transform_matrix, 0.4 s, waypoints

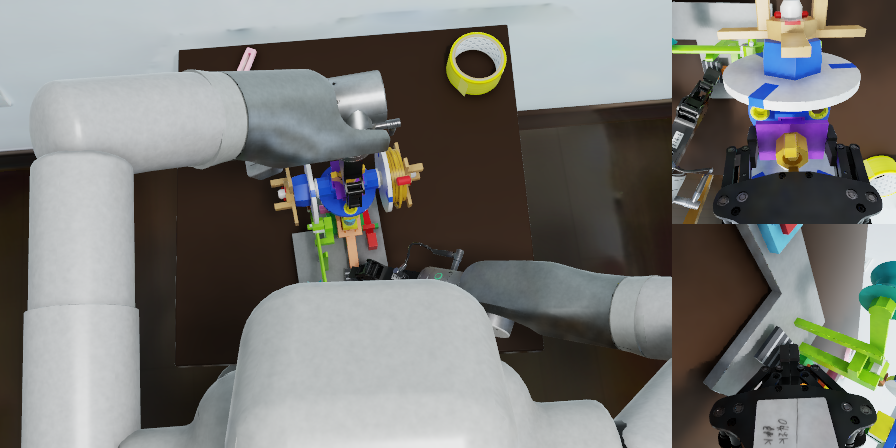R 296 -18 44, 30 71 -64, 26 59 77, 0. L 404 -6 184, 0 0 -100, 99 15 0, 56. Camera 10 23 1291, 28 -1 -96, -3 -100 0
right matrix: -0.919 0.255 0.299 0.296 0.393 0.589 0.706 -0.018 0.004 0.767 -0.642 0.044; gripper: 0.000
left matrix: -0.149 0.989 0.000 0.404 0.989 0.149 0.001 -0.006 0.000 0.001 -1.000 0.184; gripper: 0.056

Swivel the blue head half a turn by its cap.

right matrix: -0.920 0.256 0.296 0.294 0.391 0.592 0.704 -0.018 0.005 0.764 -0.645 0.043
left matrix: -0.150 0.989 0.003 0.404 0.989 0.150 0.000 -0.007 0.000 0.003 -1.000 0.184; gripper: 0.042
